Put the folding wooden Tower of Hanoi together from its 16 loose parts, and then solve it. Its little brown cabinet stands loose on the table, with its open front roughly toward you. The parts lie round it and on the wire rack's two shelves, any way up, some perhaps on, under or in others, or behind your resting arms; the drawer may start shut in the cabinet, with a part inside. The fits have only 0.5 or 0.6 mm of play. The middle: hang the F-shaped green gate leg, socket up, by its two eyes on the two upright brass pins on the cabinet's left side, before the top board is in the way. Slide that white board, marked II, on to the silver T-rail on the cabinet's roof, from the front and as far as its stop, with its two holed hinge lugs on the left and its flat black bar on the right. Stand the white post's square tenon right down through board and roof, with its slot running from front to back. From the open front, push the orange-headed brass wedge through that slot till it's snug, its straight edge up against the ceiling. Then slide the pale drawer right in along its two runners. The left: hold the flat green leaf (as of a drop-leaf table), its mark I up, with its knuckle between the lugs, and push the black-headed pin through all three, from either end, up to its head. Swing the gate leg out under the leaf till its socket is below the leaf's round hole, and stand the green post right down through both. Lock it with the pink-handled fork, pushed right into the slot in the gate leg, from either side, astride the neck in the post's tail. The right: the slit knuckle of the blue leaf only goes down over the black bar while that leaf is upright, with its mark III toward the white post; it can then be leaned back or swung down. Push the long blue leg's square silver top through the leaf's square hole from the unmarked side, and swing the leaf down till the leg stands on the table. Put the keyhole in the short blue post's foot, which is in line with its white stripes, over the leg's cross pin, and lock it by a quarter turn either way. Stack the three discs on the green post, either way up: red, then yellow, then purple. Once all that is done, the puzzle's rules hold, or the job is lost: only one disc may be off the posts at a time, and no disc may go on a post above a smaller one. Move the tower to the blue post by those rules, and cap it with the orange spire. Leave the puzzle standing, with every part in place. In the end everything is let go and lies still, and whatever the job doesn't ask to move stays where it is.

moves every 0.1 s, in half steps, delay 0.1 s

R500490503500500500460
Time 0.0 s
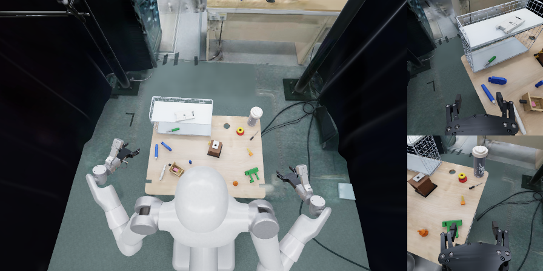C568 R612791320474557578595499532071e581763207 L395788352531556577592504460071e409773234

R501478507500500500460
R512504548499498498468e555488519
R523536586496496498487e581496549
R492576577494494500500
R464594560499496498500
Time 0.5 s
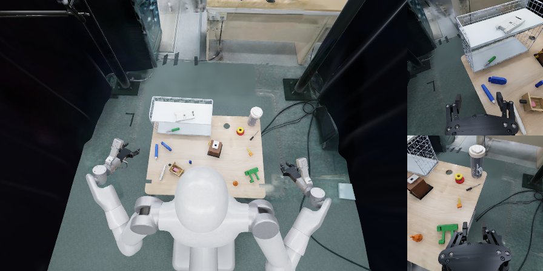C568 R614797332474559576594499533028e586764211 L395788352531556577592504460071e409773234

R442612521498496501500
R436614496
R438616471497500503500
R440616457496500501500
R447612440
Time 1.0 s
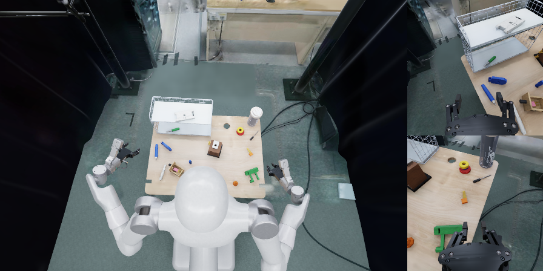C568 R599825331473560575594498535028e580768212 L395788352531556577592504460071e409773234

R450606432495500504500
R461588436
R470572444
R480550467
R486536486497500500500
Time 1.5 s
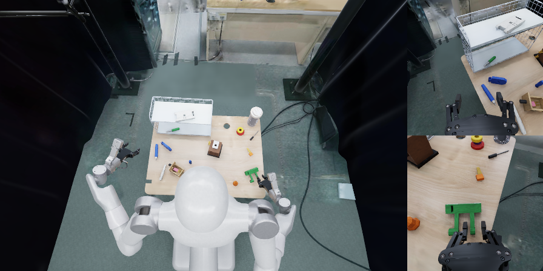C568 R590845318472561574594500535028e572768208 L395788352531556577592504460071e409773234

R494516500
R497504503
hold
hold
R496508511
R491516521
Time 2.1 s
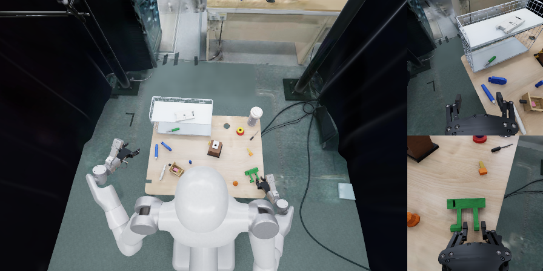C568 R589847319472562574593500536028e571769209 L395788352531556577592504460071e409773234

R489522530500498500500
R487524534
R490522532
R492518528
R496512520
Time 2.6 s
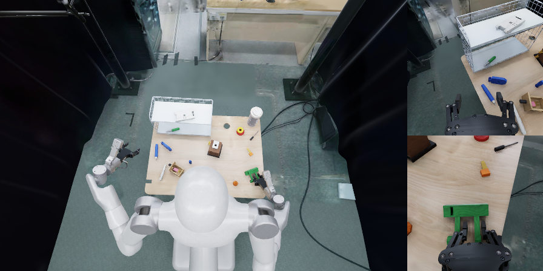C568 R587853325472562573593500536028e572773214 L395788352531556577592504460071e409773234

R498506513
R500504506500500500473
R500502503500500500473
R500500500500500500485
R500500500500500500491
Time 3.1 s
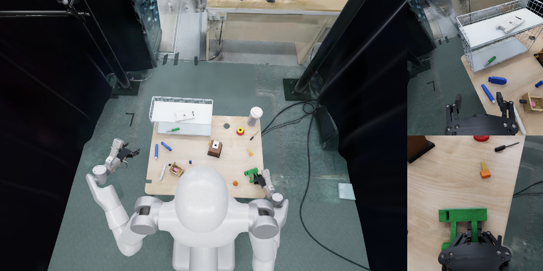C568 R586854327472562573593500536011e572774216 L395788352531556577592504460071e409773234

R500500500500500500491
R500500500500500500491
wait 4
R500494500 L511486501500500500469
R500486500 L522472505501502502469
R502466499 L558456524514514504478
R502452499 L586448542525526508494e488496510
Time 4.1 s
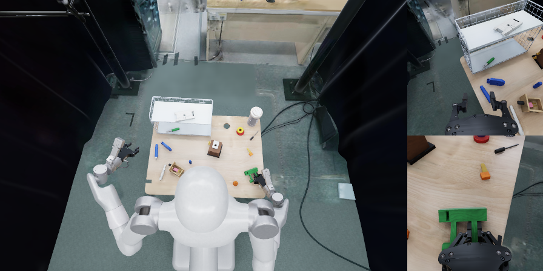C568 R586851327472562573593500536011e572773215 L401783354533554577590506457040e408773235

R494432500 L610446546529532509500e488498513
R487420500 L616452540528532511500
R469400510506494500491 L622450538529532509500
R453388519513488502491 L622450535529530509500
R441386529526478506491 L625450530529530509500
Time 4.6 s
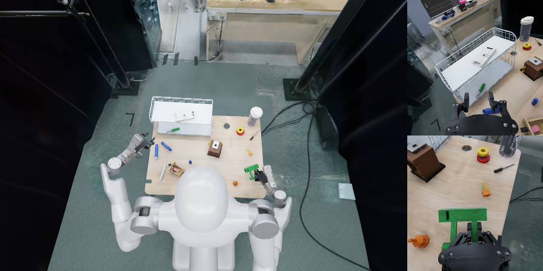C568 R580828330468558575592499540011e572770210 L430770364551538577574527438039e407774241

R435390535537470510490 L627450526529532509500
R433396539539468514490 L627450520529532509500
R431396546540468519490 L628450517529532509500
R429398550534468524490 L630452510529532509500
R428400551528466526490 L630454505530532511500
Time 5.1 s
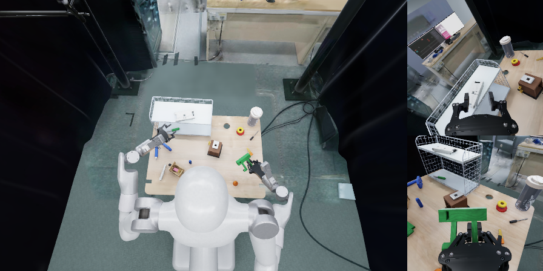C568 R562802339440525576578497563011e575772216 L462759369569524568552550431039e408777254

R426402555521466527490 L632458498530534511500
R424404559512468529490 L631458493532536510500
R424404562500470531490e552520595 L629464488533536511500
R423402563492470531490e556512602 L626470485533536511500
R427414557482472526490 L605480479531534508500
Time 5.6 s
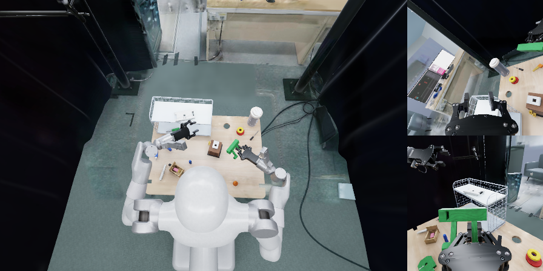C568 R540776354416500555554517583011e583779237 L497749366587514547521576438039e411777270

R432418556478478524490 L586490477528530508500
R439426552474486522490 L555498487518520506500
R442430549474490522490 L533498498508512503500
R450438540479494518491 L513500502504504502500
R459446535485496513491e480506554 L506500500
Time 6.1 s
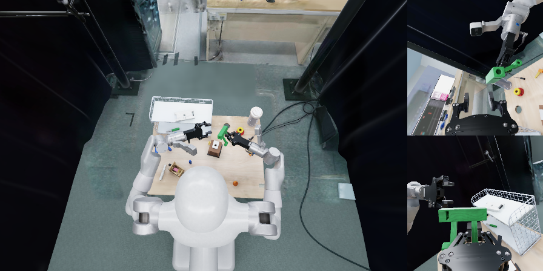C568 R527762365412496546540544580011e584781255 L508748364592513537511583445039e414777278

R470460523494498508491e489502536
R479470515
R488486508
R494492502
hold
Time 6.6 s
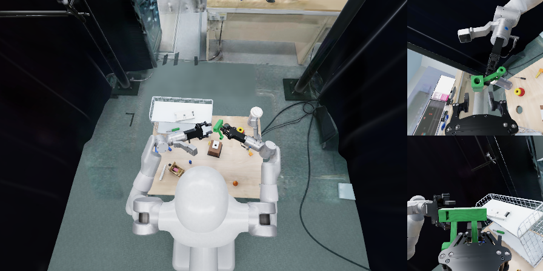C568 R522756368411495546538547579011e582782261 L508748364592512537511583446039e415777279

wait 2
L511502507
L520504514
L530504519
L535504520
L533502517
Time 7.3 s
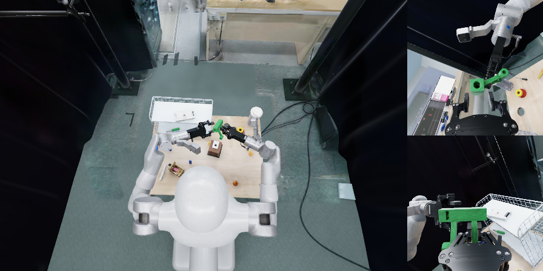C568 R522756368411495546538547579011e582782261 L514750368592512537511583446039e418778281

L527502514
L518502509
L512500505
L505500503497500500461
L503500503499500498461
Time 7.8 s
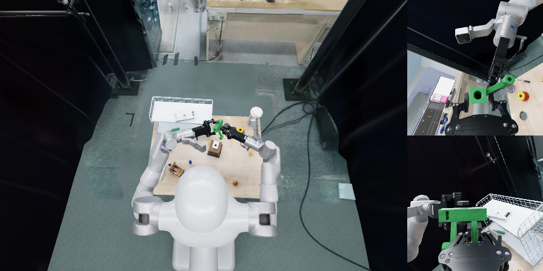C568 R522756369411495546538547579011e582782261 L518750369592512537511583445025e421778284

L498500501500500500474
L500500500500500500477
L500500500500500500477
L500500500500500500477
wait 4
R502498499500500500514
R502498499500500500513
R500500500500500500511
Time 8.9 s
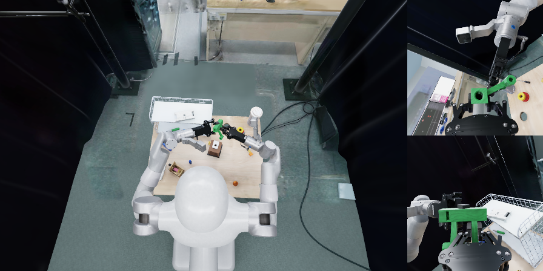C568 R522756368411494546538547580021e582782261 L518750369592512537511583445024e422778284

R501504502
R501504502
R501504502
R501504502
R509504498
R515504495
R532504486
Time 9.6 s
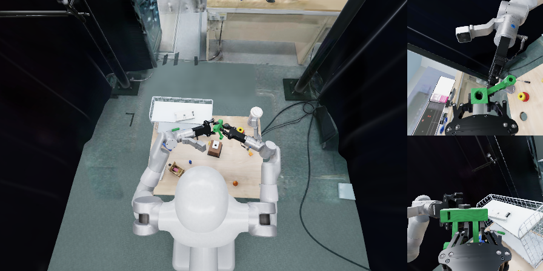C568 R523756368411494546538547580023e583782260 L518750369592512537511583445024e422778284

R546504477
R562508468499502496500 L497484500498502494490
R570510464499502493500 L496466501497504487490
R578546465502506477500 L485450505494510463490
R583580468503510463500 L477444504492516441490
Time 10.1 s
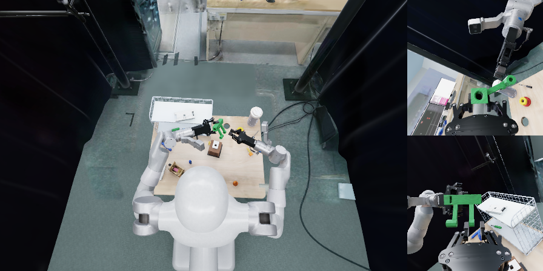C568 R541761360412502548545541579023e590778250 L516741368595495530523578442024e425779284

R576610469500512460500 L468464512482516436490
R568622471502512462500 L466476513478518434490
R562630474500510463500 L468492512473518441490
R560630475500510463500e521472451 L468502512470516447490
R557628475500512463500e515474453 L467512510466518450490
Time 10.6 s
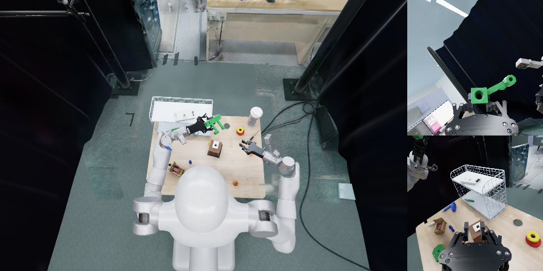C568 R556787355422526557562521575023e596772238 L509736370585453522546547425024e432782281

R553628473499512464500 L467520510458520451490
R546606474500510469500 L461536512447520459490
R540584476499508472500 L458550512436522465490e484510456
R529546478499506480500 L458560509435518479490e463508447
R520518480500504487500 L465564506438516495490
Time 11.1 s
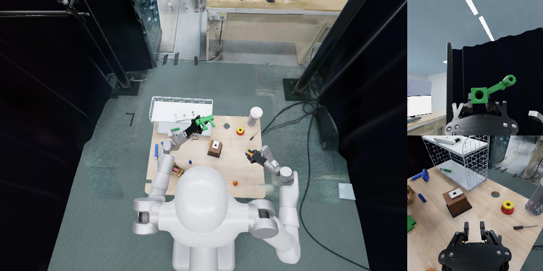C568 R567811350437545563572503570023e598768230 L499745373571439537537488408024e433784273

R511502488502502493500 L467562504443510507490
R503502495 L468566506445506515490
L470570505448500526490
L471572503452498533490
L472574501456494540490
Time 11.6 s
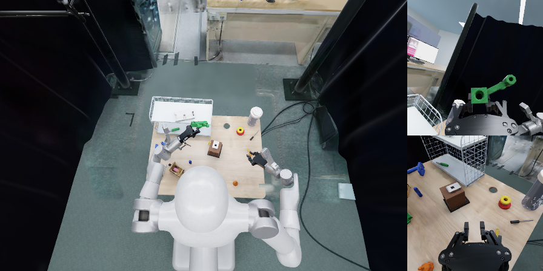C568 R569811349439546564572500569023e598767228 L492763375579476557540450423024e421783262

L471576503458490546490
L476574502465488548490e479492491
L479570503471486549490e496498501
L481568503475482548490
L485566505479482547490
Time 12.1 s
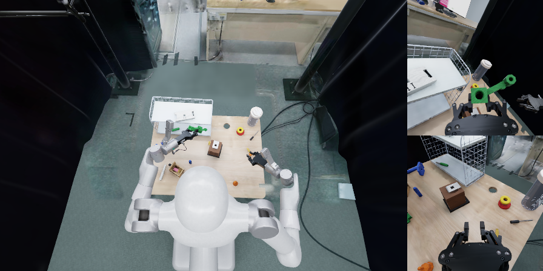C568 R569811349439546564572500569023e598767228 L485785377569531566571453448024e416781260

L491566502482484547490
L493566504485482547490
L495570504488480547490
L500576503489480549490
L504596502492484543490
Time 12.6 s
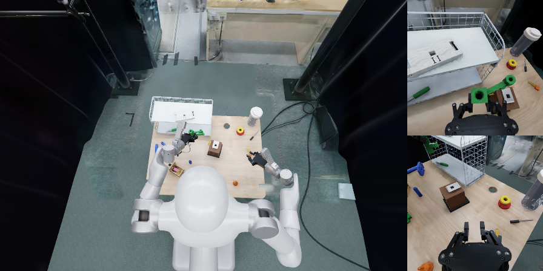C568 R569811349439546564572500569023e598767228 L481805378533564569594485469024e424784264

L508610501493486538490e537508513
L512624498494492521490
L521622500
L517608499
L522588495
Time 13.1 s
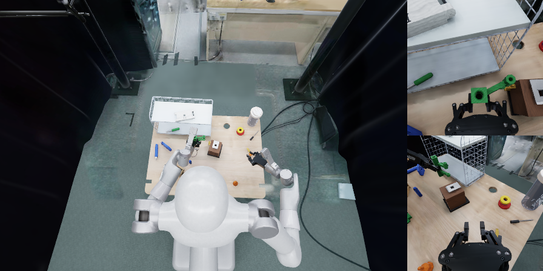C568 R569811349439546564572500569023e598767228 L484833378517570569597500476024e431785266

L524552498
L521532497
L511510501
L504502502
hold
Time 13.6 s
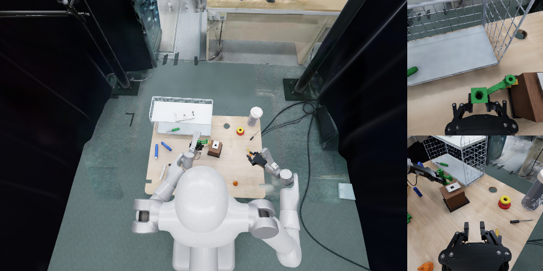C568 R569811349439546564572500569023e598767228 L488841378517571568597500475024e433786267

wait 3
L503500500
L507498499
L514498498
L517500499
L517500499
L514500498
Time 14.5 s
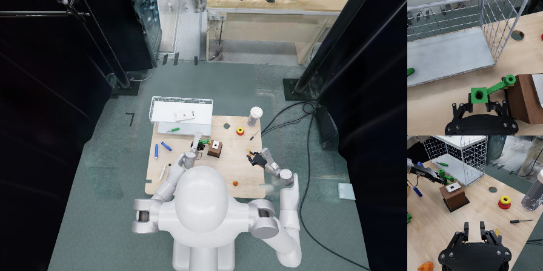C568 R569811349439546564572500569023e598767228 L491841378518571569597500475024e435786267

L510500499
L507500499
hold
hold
hold
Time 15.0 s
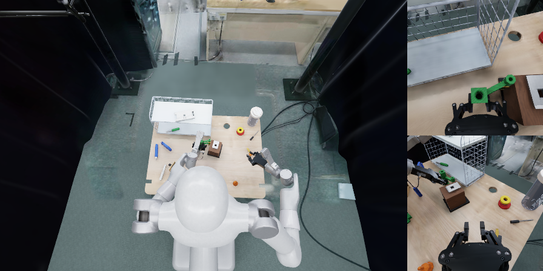C568 R569811349439546564572500569023e598767228 L493840378518571569597500475024e436786267

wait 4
L498502501
L498504501
L500506500
L502506499
L502508499
L500508500
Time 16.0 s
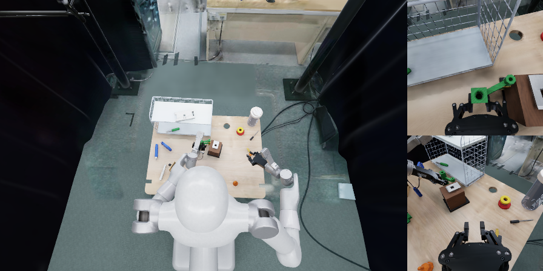C568 R569811349439546564572500569023e598767228 L492842378517571569597500475024e436786268

L500508500e491498508
L500508500e489498509
L500510500
L499512498
L499512498
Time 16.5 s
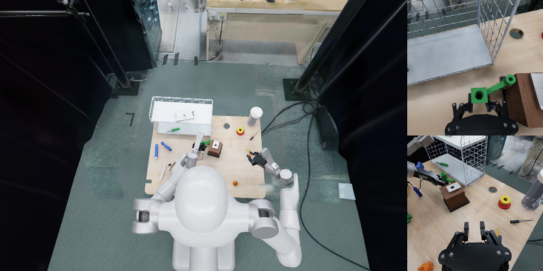C568 R569811349439546564572500569023e598767228 L493844378517570569597500475024e435786269

L500510500
L500506500
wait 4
L499500498
L499500498501500502516
L500498500501500502516
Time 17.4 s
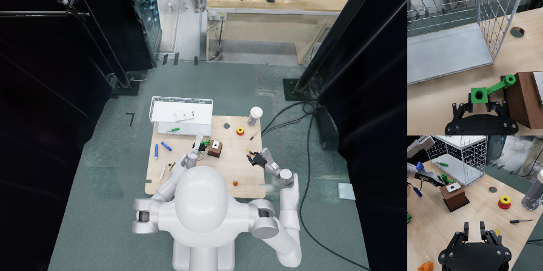C568 R569811349439546564572500569023e598767228 L492845378517570569597500475024e435786269

L500500500500500500514
hold
hold
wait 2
L498494494
L497490490
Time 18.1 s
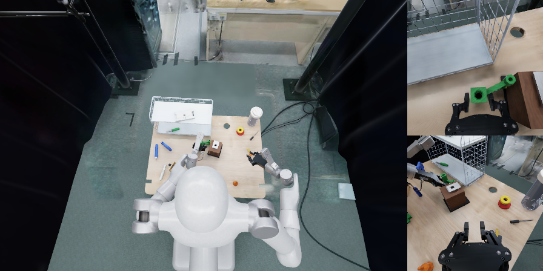C568 R569811349439546564572500569023e598767228 L493845377518570569597500475038e434786268

L492476475
L489466465
L477462454
L463462447
L483430483500506500532
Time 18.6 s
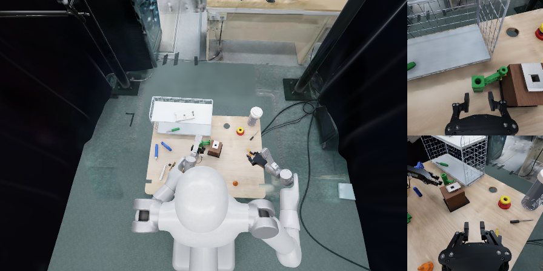C568 R569811349439546564572500569023e598767228 L488836369518570569597500475038e431786264

L511400522501514502532
L529372549504516502522
L537372547503518500506
L539376543504518499500
L533384535504516499500
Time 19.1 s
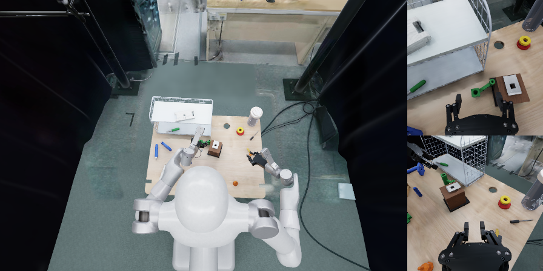C568 R569811349439546564572500569023e598767228 L494810375526571565592502461070e429783273

L526402525503514497500
L521416519503514497500
L507430518504512505500
L506434516504512505500
L506426516505518503500
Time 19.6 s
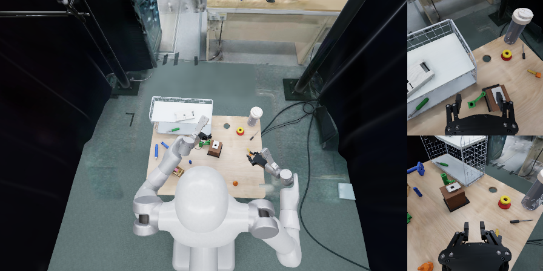C568 R569811349439546564572500569023e598767228 L500790379536571561586500450070e424774290

L501418517505520503500
L491422523505522503500e433410570
L485432529504524505500e434406559
L475450532503520503500
L475462529503516503500
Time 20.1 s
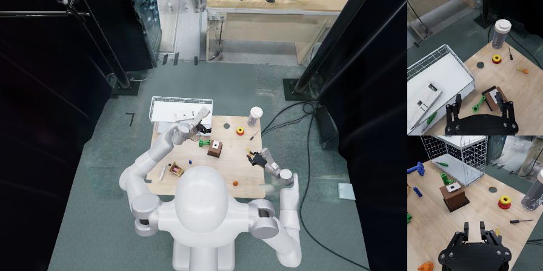C568 R569811349439546564572500569023e598767228 L499773384548570553573502431070e409754305

L471478527503512503500
L474480528501512502500e452420515
L468488530501514502500e452416512
L460488537504512505500
L460494534503512503500
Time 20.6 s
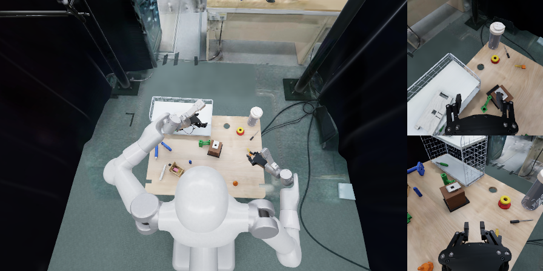C568 R569811349439546564572500569023e598767228 L494769390553570547564503423070e401739308

L462494532501514502500
L453500537500514503500e481448503
L450502540501514502500e488452505
L440508543503514503500
L434516543500514503500
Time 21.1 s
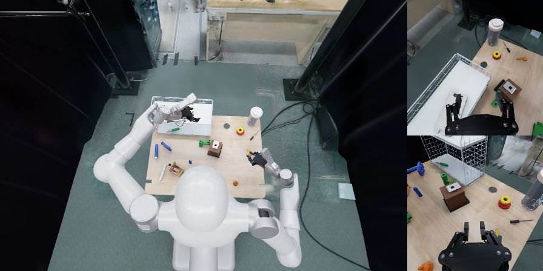C568 R569811349439546564572500569023e598767228 L483769398560570539552504415070e397729309

L423528542500516503500
L416538540501518502500
L411552531501520502500
L410560524500520503500
L410572508500516503500
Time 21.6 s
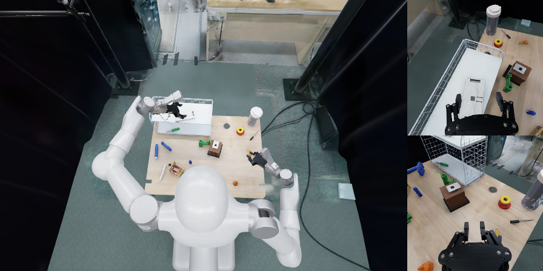C568 R569811349439546564572500569023e598767228 L461781407566570528534506406070e400727312

L412580496498514501500e516532507
L438572492498512501500e522532510
L472552498499510498500
L501528504500506500500
L513518510
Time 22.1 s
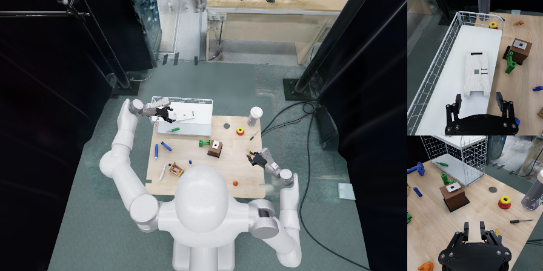C568 R569811349439546564572500569023e598767228 L450793406568570522525505403070e404731314

L514508507
L504504502
L500504500
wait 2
L510512502
L518520506
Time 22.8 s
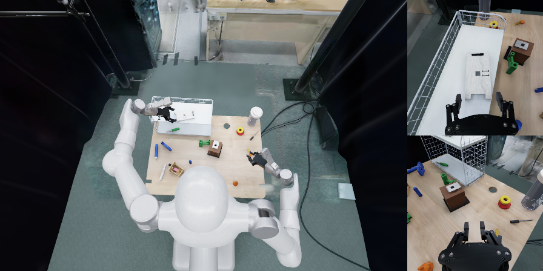C568 R569811349439546564572500569023e598767228 L452794407567571522526506403070e407732316

L526528506502502499500
L531532508
L526530506
L522524505
L514516504
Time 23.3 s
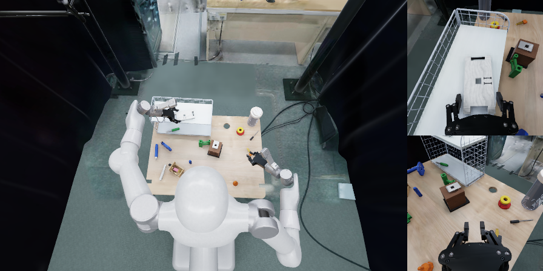C568 R569811349439546564572500569023e598767228 L459801409568570522525506403070e412735318

L510510502
L504506502500500500460
L500504500500500500460
L500502500501500502460
L500502500500500500460
